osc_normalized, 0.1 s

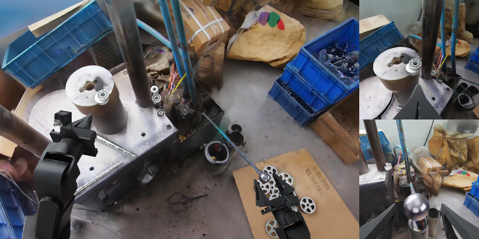R 457 -438 121, 100 6 -7, 6 -100 -2, 63. L 709 15 326, 84 -42 -34, -45 -89 0, 0. Base. Camera 383 -135 920, 40 -11 -91, -28 -96 0

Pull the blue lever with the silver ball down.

[-0.042, -0.008, 0.099, -0.005, -0.002, -0.004, -0.29, 0.000, 0.000, 0.000, 0.000, 0.000, 0.000, 1.00, 0.000, 0.000, 0.000]
